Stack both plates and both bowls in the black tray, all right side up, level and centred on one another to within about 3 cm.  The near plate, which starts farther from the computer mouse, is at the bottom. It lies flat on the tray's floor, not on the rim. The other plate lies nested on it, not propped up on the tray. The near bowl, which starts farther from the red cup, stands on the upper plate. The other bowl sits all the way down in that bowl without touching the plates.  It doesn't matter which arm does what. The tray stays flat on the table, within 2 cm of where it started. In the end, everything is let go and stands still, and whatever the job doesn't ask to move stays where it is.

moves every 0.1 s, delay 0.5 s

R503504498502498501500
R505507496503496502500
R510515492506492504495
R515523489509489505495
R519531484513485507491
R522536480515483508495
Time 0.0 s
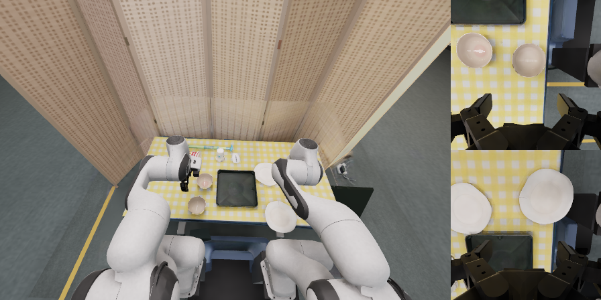C552 R583711362498600502497502400085e581629241 L458715361500600495499495400085e455628246

R523539477517481509491
R523540476518480509495
R522540476519479509490
R522539477519479508495
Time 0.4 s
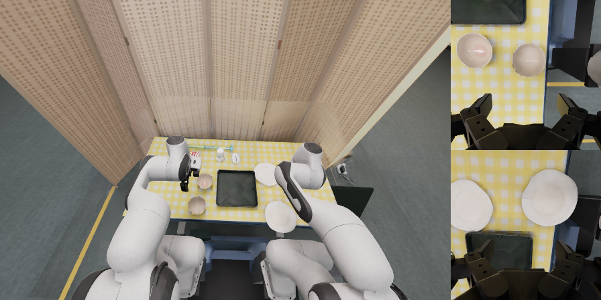C552 R587715361493600507505508400078e583631237 L458715361500600495499495400085e455628246

R522539478519480508491
R522538479519480508494
R520538480519480508492e575597442
R514537483521478510495e564596446
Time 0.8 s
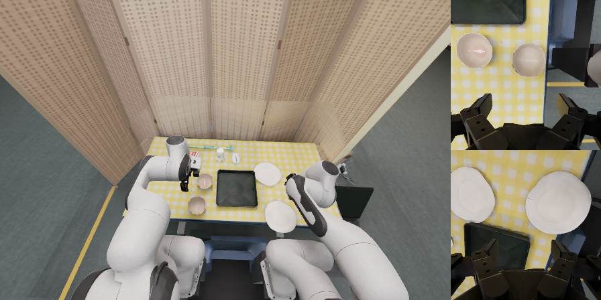C552 R595726355480596519522524405068e587637229 L458715361500600495499495400085e455628246

R509538484522476513492e548588455
R509539482522475514495e533576465
R513538481521475513492
R519535481519477511495
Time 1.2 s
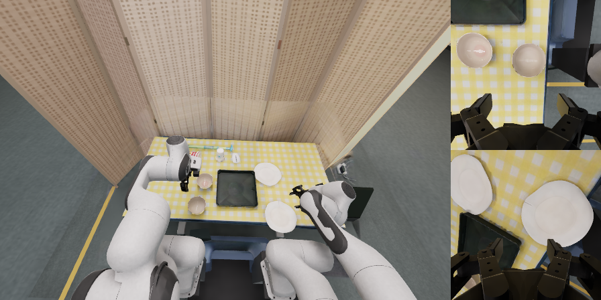C552 R606737348471592527536537414057e595648219 L458715361500600495499495400085e455628246

R522534482518478509491
R524535483517478508495
R523536483516478508492
R521535485515479508495
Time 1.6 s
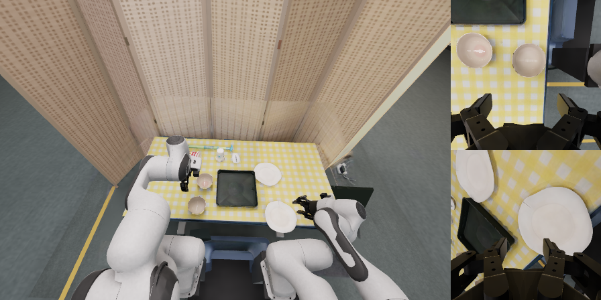C552 R610749342453580536546558433047e608666209 L458715361500600495499495400085e455628246

R516527490512483506495
R511525494509487505500
R506522497506491503500
R503521497504493502500
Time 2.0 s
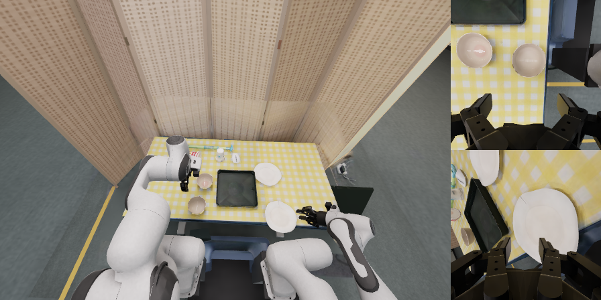C552 R617759336438568538552572454038e613678207 L458715361500600495499495400085e455628246

R502520497503494501500
R501518497503494501500e510519502
R501515498503495501500e508517502
R501514498503496501500
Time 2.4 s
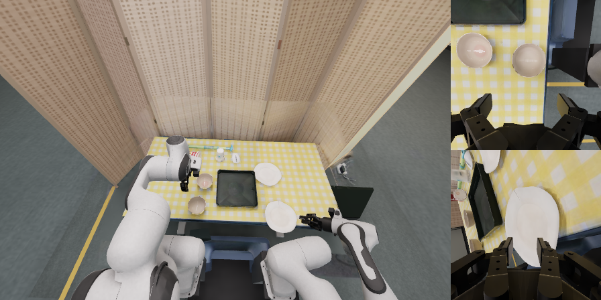C552 R622767333429561536552579468033e620685208 L458715361500600495499495400085e455628246

R500513499502496501500
R500513498502496501500
R500512498502496501500
R499510498501496500500
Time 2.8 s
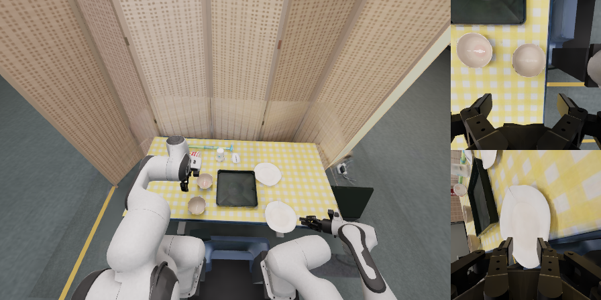C552 R623771332428559535552581472033e622689208 L458715361500600495499495400085e455628246

R499507499501496500500
R498505499500497500500
R498504499
R498504499
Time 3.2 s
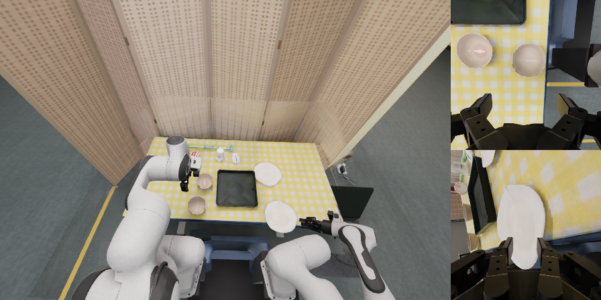C552 R624774332426558536552582475033e624691209 L458715361500600495499495400085e455628246

R497504499
R498504499
R499503500
hold
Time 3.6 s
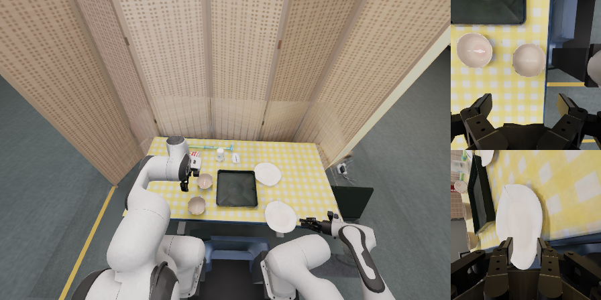C552 R624775332426557535552582475033e624692209 L458715361500600495499495400085e455628246

hold
hold
hold
hold
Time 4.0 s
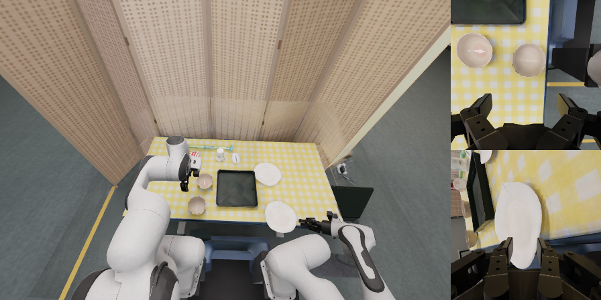C552 R623776332425557534552582476033e625693209 L458715361500600495499495400085e455628246

R499506499
R498513500
R497517500
R498518502
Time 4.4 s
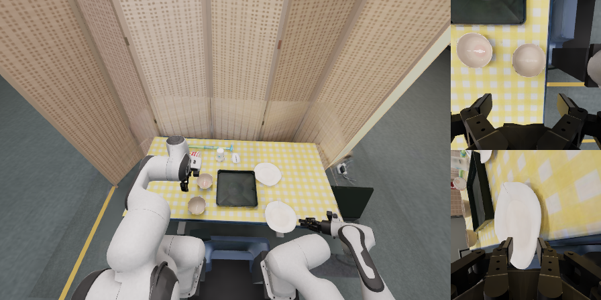C552 R623776332425557533552582476033e625694210 L458715361500600495499495400085e455628246

R500514504
R502510506
R503505506
R503502506
R503501505
R503500505
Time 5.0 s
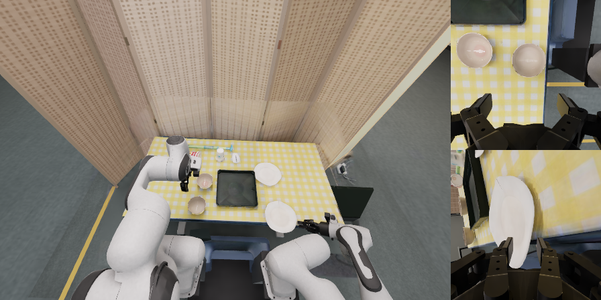C552 R622781330424557532552582476033e626695210 L458715361500600495499495400085e455628246

R503500505
R502500504
R496500504e502493502
R492500504e502493502
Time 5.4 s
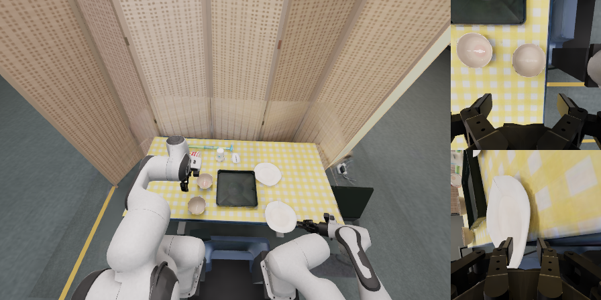C552 R622782331424557532552582476033e627696210 L458715361500600495499495400085e455628246

R487500504
R484499504
R484499503
R485499502
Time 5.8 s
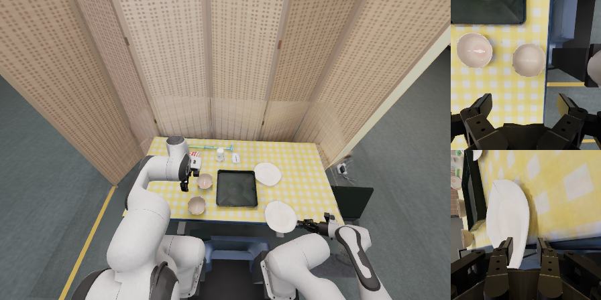C552 R623782333425557534552582476033e627696211 L458715361500600495499495400085e455628246

R488499500
R491500499
R494500498497501500500
R495500498497501500500
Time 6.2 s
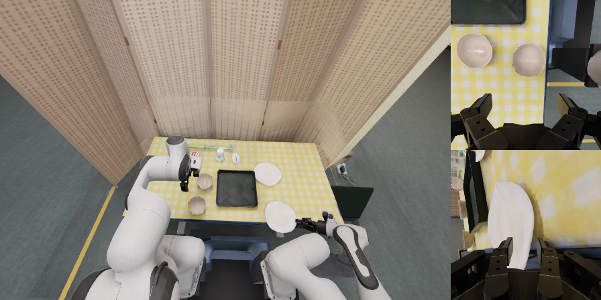C552 R620782335425556534552583478033e628696211 L458715361500600495499495400085e455628246

R496499497497501500467
R497498497497501499467
R497497497497501499471
R497496497497501499480
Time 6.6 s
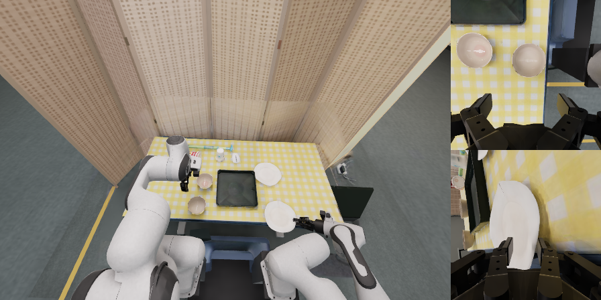C552 R617782335425556535552583479033e628697211 L458715361500600495499495400085e455628246

R497494497497501500489
R497492496497501500500
R498484496497501500500
R498476496497501500500
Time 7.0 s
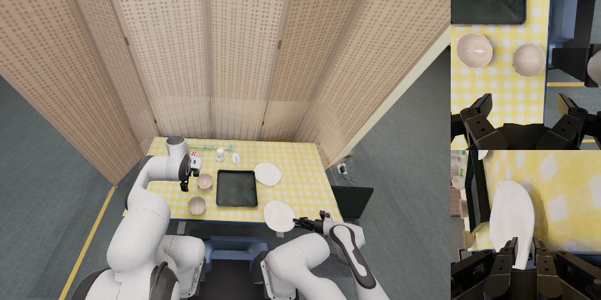C552 R617782336425556535552583479008e628697211 L458715361500600495499495400085e455628246

R498459495497501501496
R499446493497501502497
R499441490497501503497
R496442488497500503497
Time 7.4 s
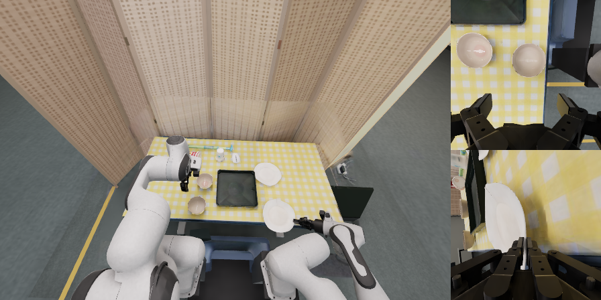C552 R617782336425556535552583480004e628696211 L458715361500600495499495400085e455628246

R494459487496500503497
R493475488496500503497
R493487490496500503497
R493492491496500503497
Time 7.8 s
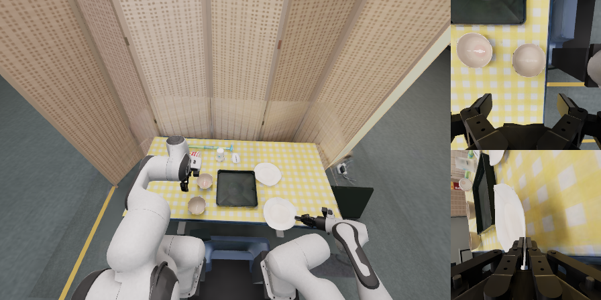C552 R618768338425555536552583481003e625694209 L458715361500600495499495400085e455628246

R494493491496500502497
R494493491496500502497
R495494492496500502497
R497496493
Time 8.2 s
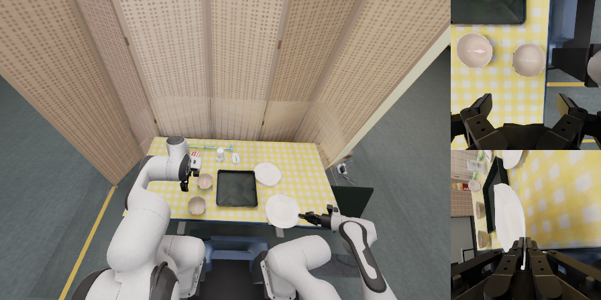C552 R618761337425555536551584481003e622692208 L458715361500600495499495400085e455628246

R499498496
hold
hold
hold
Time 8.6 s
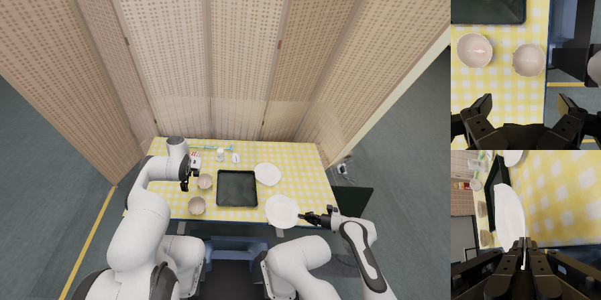C552 R616760336423554535550584479003e621691207 L458715361500600495499495400085e455628246

hold
hold
R493500507
R486501513
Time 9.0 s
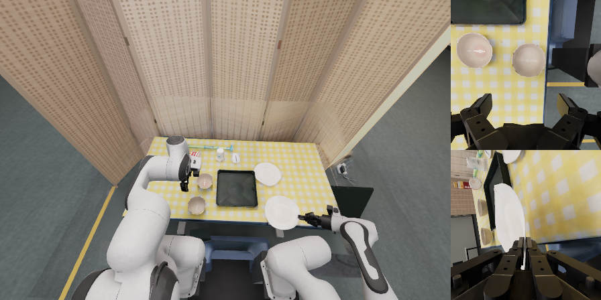C552 R616760334423554534549584477003e620689207 L458715361500600495499495400085e455628246

R475502522500500499497
R468503530
R466506532499500499497
R464508533
R464510534498500498497
R464510535
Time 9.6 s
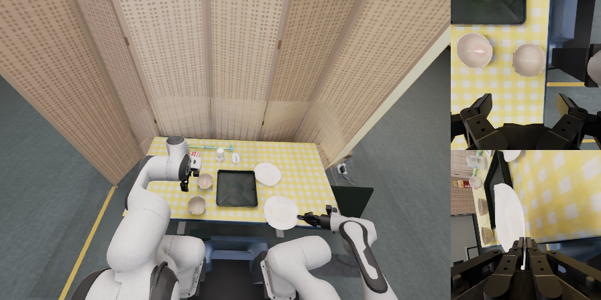C552 R613759336423554533549584477003e622689208 L458715361500600495499495400085e455628246

R473509527e528509520
R473509526e530509523
R472509528499501498497
R467508532
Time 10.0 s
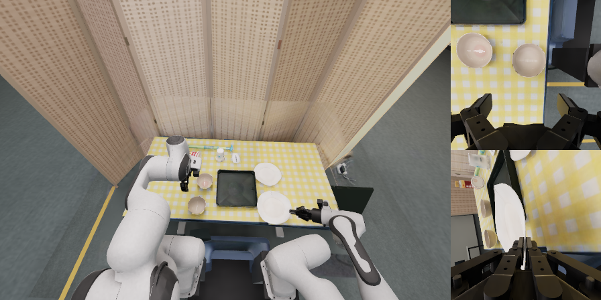C552 R601759345422554532549584476003e628689213 L458715361500600495499495400085e455628246

R473507527
R471507528500500499497
R470508529
R466508533499500499497
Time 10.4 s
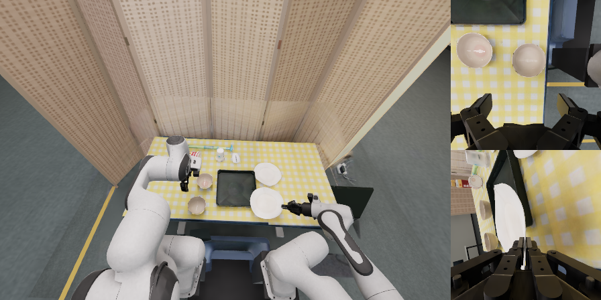C552 R593760351423556530550583475003e636690219 L458715361500600495499495400085e455628246

R472507526
R471508527e530510546
R472509530e529510550
R468509533500501499497
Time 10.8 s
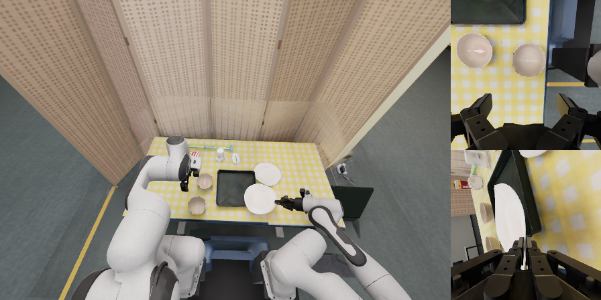C552 R583760359423556529550582474003e646691229 L458715361500600495499495400085e455628246

R474508528
R472507530
R471508532500501499497
R467508535499501499497
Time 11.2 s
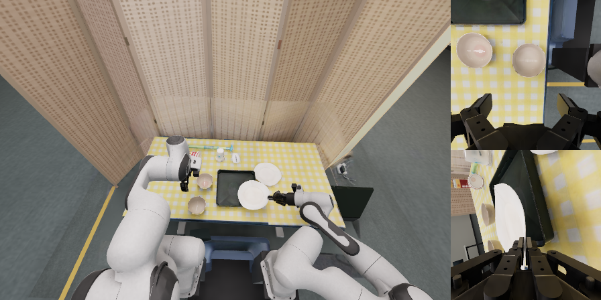C552 R574760365423557527551582473003e653691240 L458715361500600495499495400085e455628246

R473508528
R472513529e510506561
R472517529e506506564
R472519529500501499497
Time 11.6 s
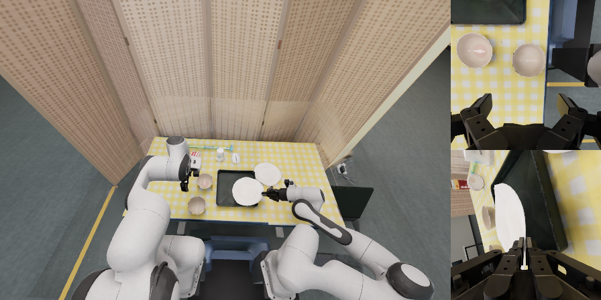C552 R564761373423558526551581472003e659692257 L458715361500600495499495400085e455628246

R477525524
R483529519
R490530514
R495526510
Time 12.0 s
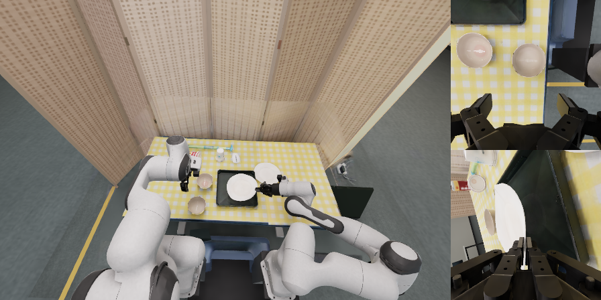C552 R556762379423558525552581471003e662692271 L458715361500600495499495400085e455628246

R497522507
R497519506
R496517505
R495516505
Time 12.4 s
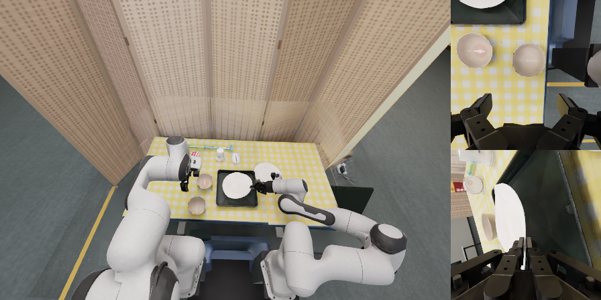C552 R550769384423559524552580470003e662693284 L458715361500600495499495400085e455628246

R494515505
R493515505
R493514505
R493512505
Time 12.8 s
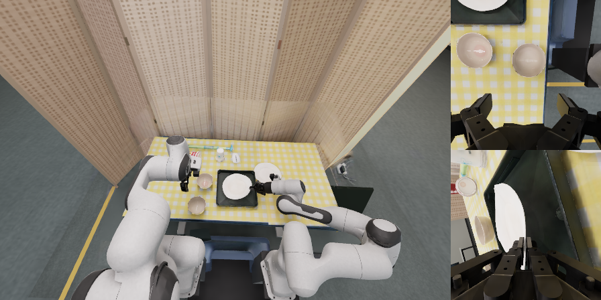C552 R551773384424560524553579470003e662694288 L458715361500600495499495400085e455628246

R493509504
R493507504
R493507504
R493506504
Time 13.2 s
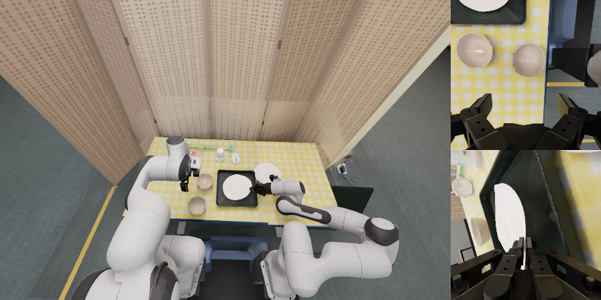C552 R551776385424560524553579469003e662695289 L458715361500600495499495400085e455628246

R493506504
R494506503
R496505503
R498503502
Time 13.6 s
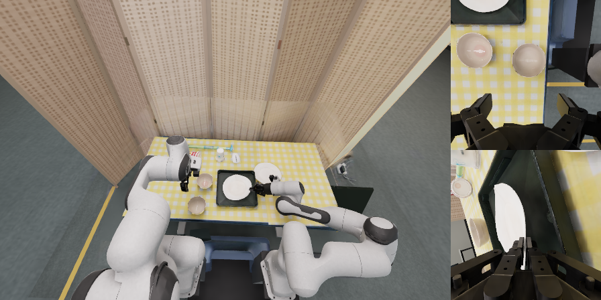C552 R551776385424560524553579469003e662696289 L458715361500600495499495400085e455628246

R500502501
hold
R502501499
R502501499
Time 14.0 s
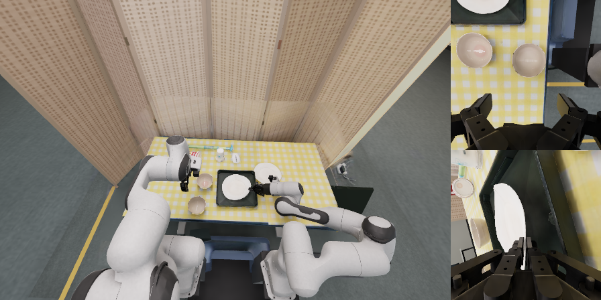C552 R549777385423558526552581471003e662698290 L458715361500600495499495400085e455628246

R502500499
R502500499
R502500499
R502500499
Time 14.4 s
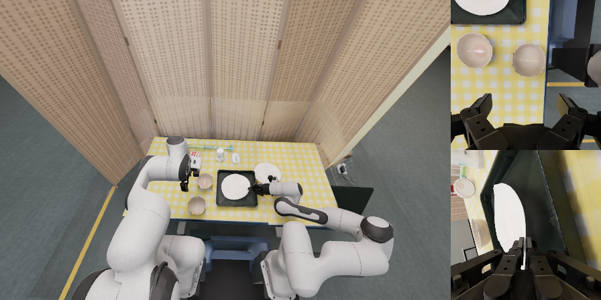C552 R549778386423558526551581471003e662699291 L458715361500600495499495400085e455628246

R502500499
R502500499
R502500499
R502500499
R502500499
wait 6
R499499499
R498500498501497496514
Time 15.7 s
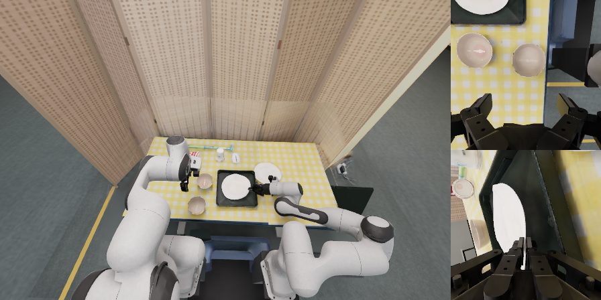C552 R549778386423559526552581471003e662699291 L458715361500600495499495400085e455628246

R498500498502495493507
R501500497502493486517
R504499498502493482509
R511488496500494482515
R517478494499496484506
R530470497499501491508
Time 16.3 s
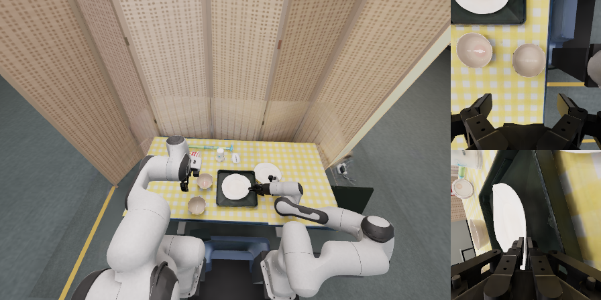C552 R550778386424560525554580473013e661696292 L458715361500600495499495400085e455628246

R541467499500504497500
R549476503501507503500
R550485507503508506500
R547492511504508509500
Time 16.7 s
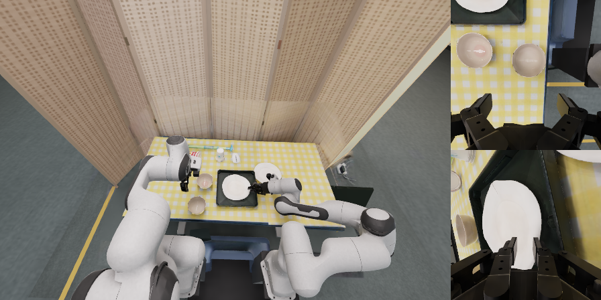C552 R551776386433571522568570478028e660686294 L458715361500600495499495400085e455628246

R527493510504505509500
R524493514505505510500
R526493518505505510500
R534495522506506511500
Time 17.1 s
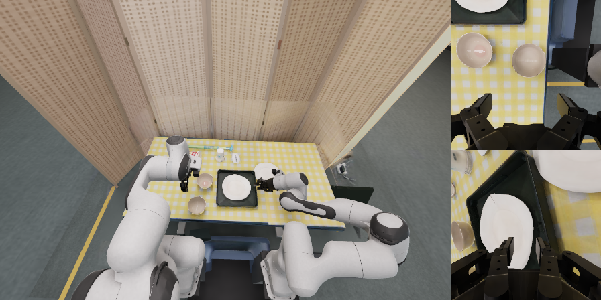C552 R567770388439575526570566472030e659678285 L458715361500600495499495400085e455628246

R526495518505505509500
R529495519506506510500
R530495519506506510500
R536496521507507511500
